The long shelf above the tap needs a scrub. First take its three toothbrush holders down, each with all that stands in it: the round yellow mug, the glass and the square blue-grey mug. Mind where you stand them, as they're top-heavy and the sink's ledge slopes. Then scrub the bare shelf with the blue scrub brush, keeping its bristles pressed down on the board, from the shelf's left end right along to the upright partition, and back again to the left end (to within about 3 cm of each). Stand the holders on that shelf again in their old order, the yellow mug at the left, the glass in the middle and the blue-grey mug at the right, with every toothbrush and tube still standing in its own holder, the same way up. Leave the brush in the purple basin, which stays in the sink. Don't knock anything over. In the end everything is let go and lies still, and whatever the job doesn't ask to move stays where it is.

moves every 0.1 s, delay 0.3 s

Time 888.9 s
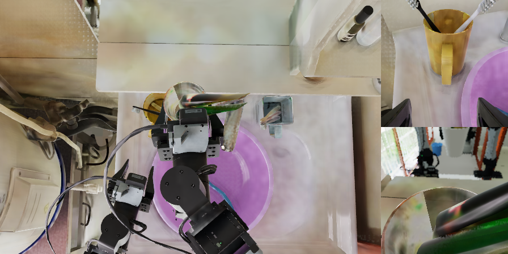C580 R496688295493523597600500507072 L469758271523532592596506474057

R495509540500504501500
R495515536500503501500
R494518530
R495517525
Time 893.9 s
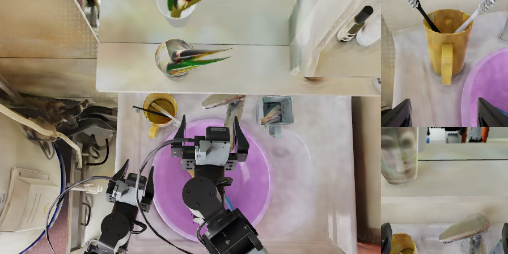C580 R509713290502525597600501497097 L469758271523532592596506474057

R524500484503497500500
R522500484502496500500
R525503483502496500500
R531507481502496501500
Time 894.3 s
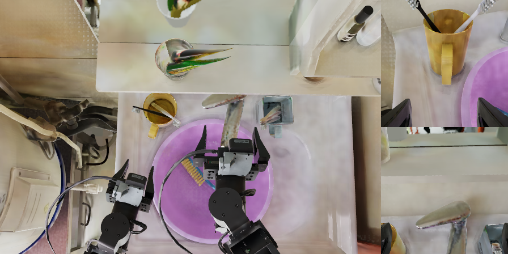C580 R520718286503525597600502497097 L469758271523532592596506474057

R522501485503496501500
R520503485503495500500
R522505484503495500500
R528510481502495500500
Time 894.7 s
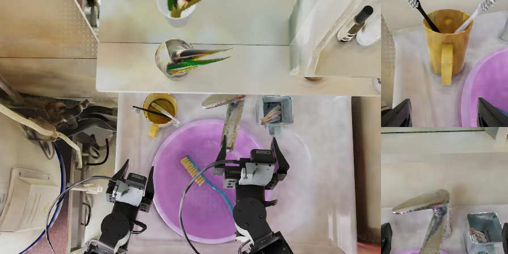C580 R530723281503525597600502496097 L469758271523532592596506474057

R519504485502495500500
R515507487502495500494
R515512488503494499494
R521520486502495499495
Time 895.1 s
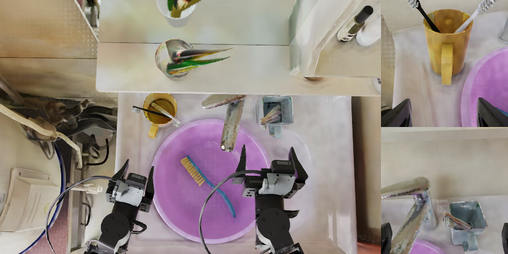C580 R540729277504525597600503495097 L469758271523532592596506474057

R513514489502494499500
R507516492502493499488
R505520495503493499494
R507532495501493498489
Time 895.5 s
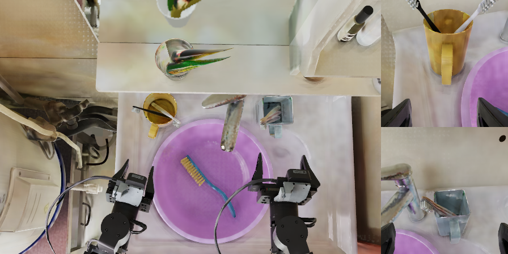C580 R549737274504525597600503495091 L469758271523532592596506474057

R503531496498493497492
R499529497497493497488
R497521500500493498488
R498522500500494498488
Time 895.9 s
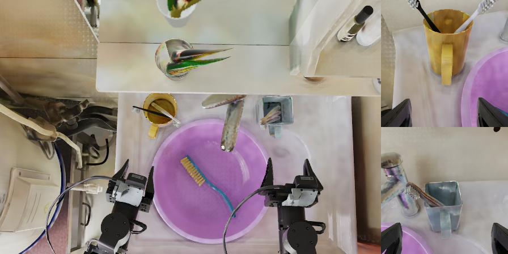C580 R553745272501522598600504498077 L469758271523532592596506474057

R498522499499495498492
R497516499499495498500
R498512500499496498500
R498506500500496498500
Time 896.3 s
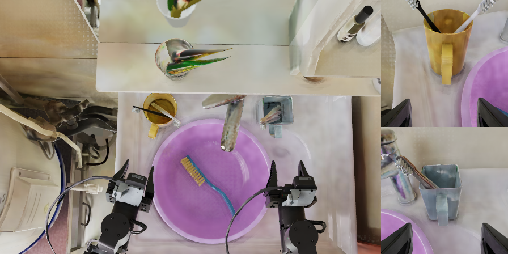C580 R554752272499522598600503501061 L469758271523532592596506474057

R498504500500496498494
R497504500501496498494
R497505500501496499500
R498508499500497499500
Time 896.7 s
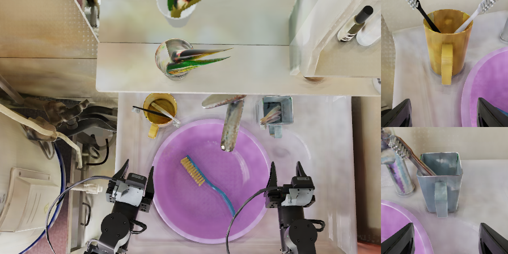C580 R554758272497524597600502502056 L469758271523532592596506474057

R498506499500497499500
R498503500500497498500
R498500500500497498500
R498497500501497499500
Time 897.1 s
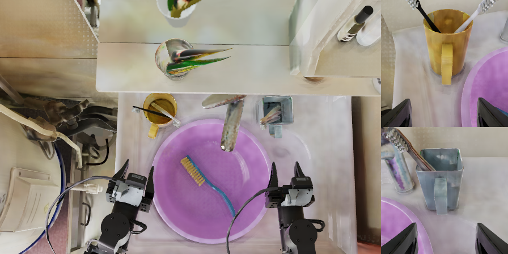C580 R554761272497523597600502503052 L469758271523532592596506474057

R497497500501497499500
R497497500501497499500
R497497500501497499500
R498497500
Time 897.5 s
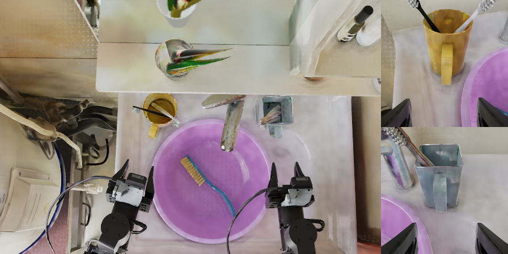C580 R555762272496524597600502503052 L469758271523532592596506474057

R498497500
R499497500
R500497501
R500497501
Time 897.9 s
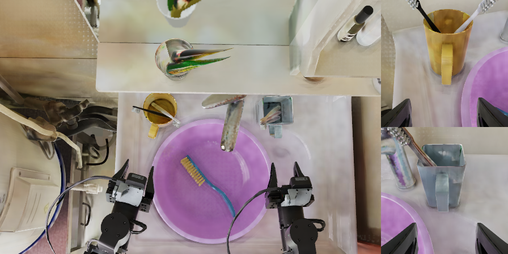C580 R554762272495524597600501505052 L469758271523532592596506474057

R500497501
R500497501
R500497501
R500497501
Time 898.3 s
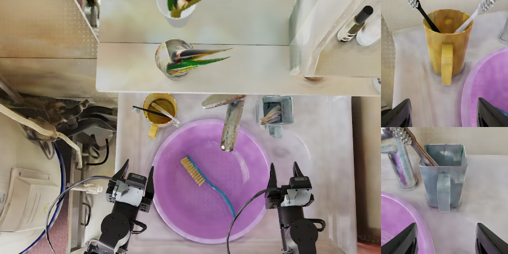C580 R554762272494524597600501506052 L469758271523532592596506474057

R500497500
R500497500
R500499500
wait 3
R499503505 L502502504
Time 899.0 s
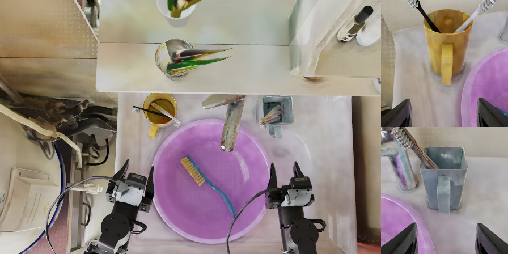C580 R554761272494523597600501506052 L469758271523532592596506474057

R499505510 L503504509500501501500
R499512523 L507509522500502502495
R498517535501500500500 L512509534501503502495
R498513531 L511505530502503501500
R498514531 L510504531502503501500
R498511535 L511504536502503501500
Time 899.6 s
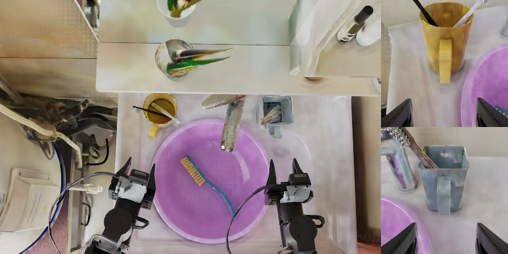C580 R554762274494523597600501506052 L469761272523534591596506473055

R498508530 L509502531502503501500
R499508526 L507500526502502501500
R499507525 L507498525
R499508523 L506498524
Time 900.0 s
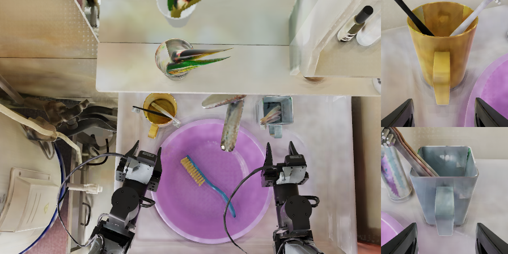C580 R552766286494521598600501506052 L473765284525534591595507471053

R500509518 L504500519
R501509511 L501500512
R501508507 L500500508
R501508505498500499485 L499500506500501501482
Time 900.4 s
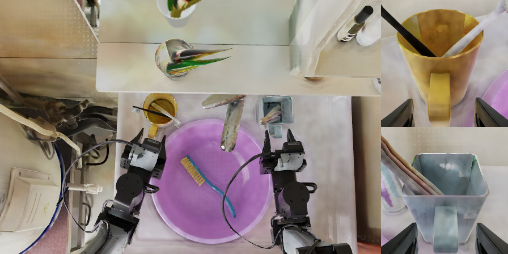C580 R552766293494520598600501506052 L476766291526533591595508470053

R501507505498500499485 L499500506500501501482
R501507505498500499493 L499500506500501501491
R501507504 L499500505
R501506503 L499500504
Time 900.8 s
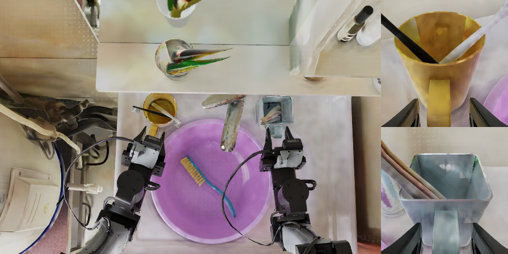C580 R552767294494520598600501506041 L476766292526533591595508470040

R501504502 L500501502
R501502501500500500463 L500500501500500500465
R501500500500500500463 L500500500500500500465
R501500500500500500484 L500500500500500500486
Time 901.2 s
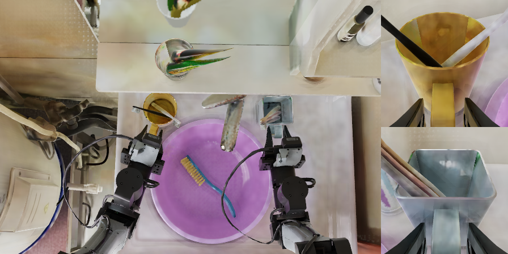C580 R552768295494522597600500506037 L476766293526533591595508470035

R500500500500500500484 L500500500500500500485
R500500500500500500484 L500500500500500500485
R500496500 L500496500
R500492499 L500492499
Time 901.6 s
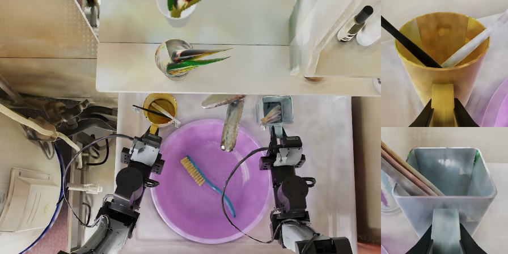C580 R552768295494522597600500506017 L476766293526533591595509469015

R500483498 L499482498
R499473496 L499473495
R499471495 L499470495
R499469497504500501490 L500468498505499498490
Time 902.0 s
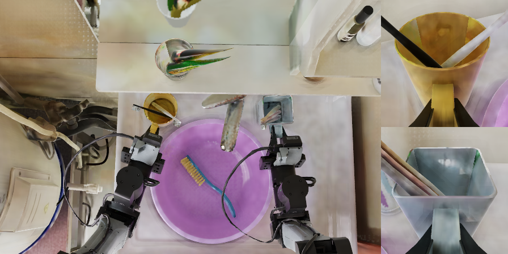C580 R552768295494522597600500506017 L476766294526533591595508469015

R499473498505500501490 L501470500506499498490
R498477498506500501490 L501474501506499498490
R499480499505500501490 L501476501506499498490
R499481499505500501490 L502476501506500498490
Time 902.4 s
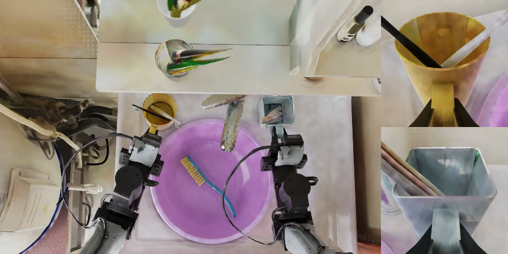C580 R552765294494527596600500506017 L475763292526538589595509469015

R498481498505500501490 L502476501506500498490
R499481498505500501490 L501476501506499498490
R499484498504500500490 L501480501505499498490
R498492498 L501488501503500499490
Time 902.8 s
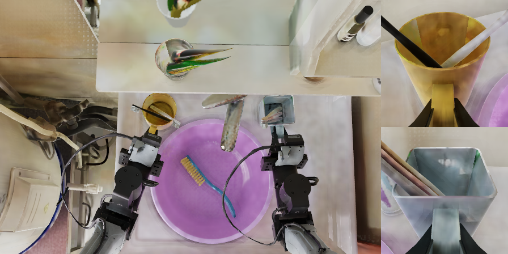C580 R552765294494526596600500506017 L475763292526537589595509469015

R498499498 L501495501
R499502498 L501497501
L500497501
L500497501
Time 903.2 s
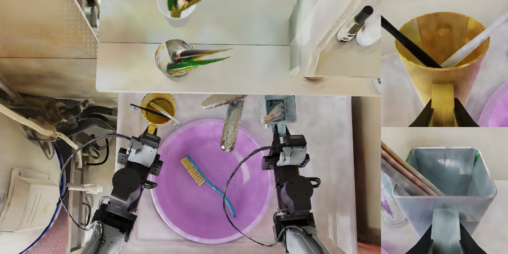C580 R552760294494522597600500506017 L475758292526534590595509469015

L500498501
hold
hold
hold
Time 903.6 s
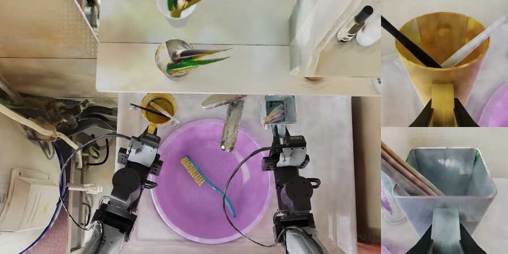C580 R552760294494523597600500506017 L475758292526533590595509469015

hold
R502497493 L497497494
R503495487 L494495489
R505489476499501500490 L488493476499500499490
R506487468 L483500464496500500490
R506487467498501499490 L482508460493500501490
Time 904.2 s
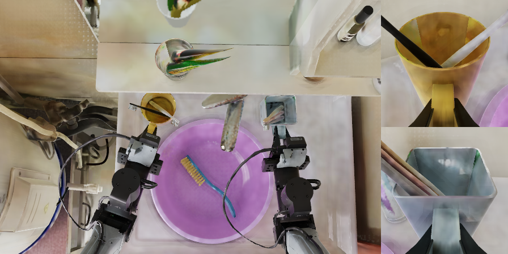C580 R552760293494523597600500506017 L475755292526531591595509470015

R506478462498502499490 L478502455492499500490
R506471456496502498490 L474494450492499499490
R499451467499503499490 L476474458494496498490
R491436483502504499490 L482459472495493496490
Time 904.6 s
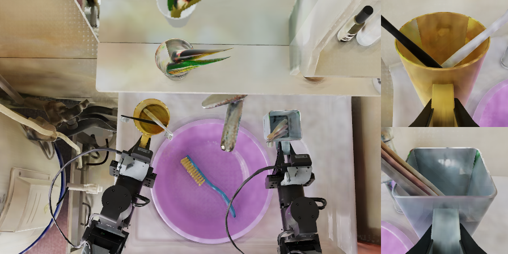C580 R553754282494524597600500506017 L472748283526530592595509470015

R485430499501505499490 L489451488496491496490
R483421508503506500490 L493438500498489496490
R484416511504507501490 L496433504499488496490
R485418509503507502490 L495435504499487496490
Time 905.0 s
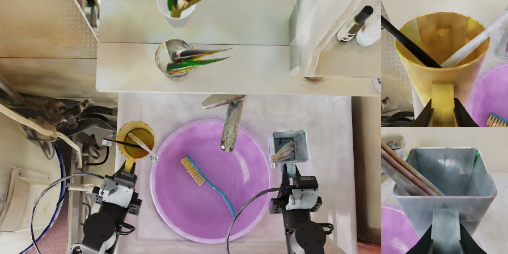C580 R553745269496530595600498504017 L465739270524536590596507472015

R485420508502508502490 L494437504499486496490
R485422508502508502490 L493440506498486496490
R484426510501508502490 L494443508496486497490
R484430510500508501490 L495447510496486497490
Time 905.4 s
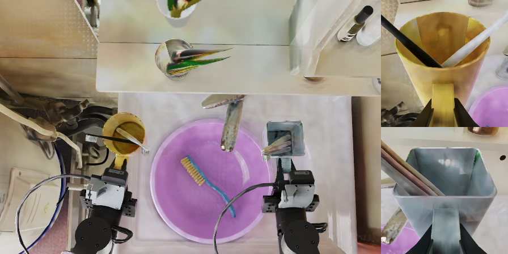C580 R545718270499532595600496502017 L464712269514536592598505483015

R485438522500508501490 L498457525497486497490
R487446534501508502490 L499468539497487498490
R493472544500506501490 L501495548495490499490
R496495548499504501490 L503515551494493500490
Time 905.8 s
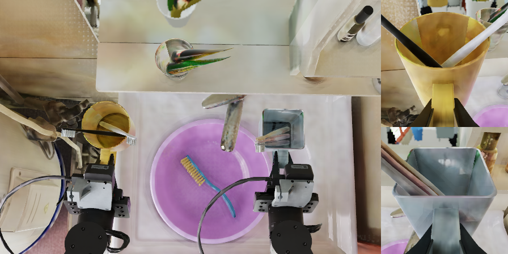C580 R539693272504532595600496498017 L462687269504536593600502495015

R499507544498503500490 L500524546494495501490
R501508546 L501524546495496500490
R500505546 L502522546496497500490
R499504543 L503521543496498500490
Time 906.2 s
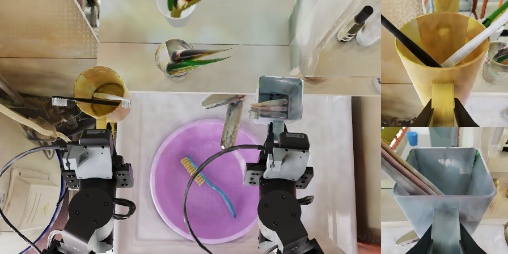C580 R536684283508532594600497492017 L462679282497535593600501503015

R498512538 L504530537495500500490
R498518532 L504534531496500500490
R498517525 L504534524495501500490
R499521519 L504541519493501501490
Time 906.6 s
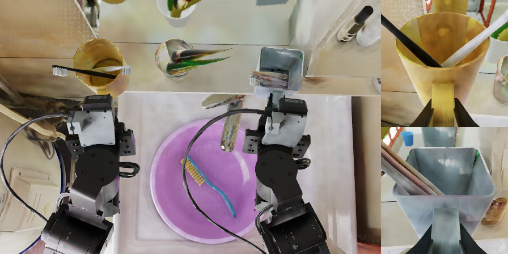C580 R536686296511532594599497490017 L462681294492535593600501508015

R498525516497499499490 L503549518491501502490
R498530515496499498490 L504552517490501503490
R499532513495499498490 L503550514490501503490
R499530511495499498490 L503547512491501502490
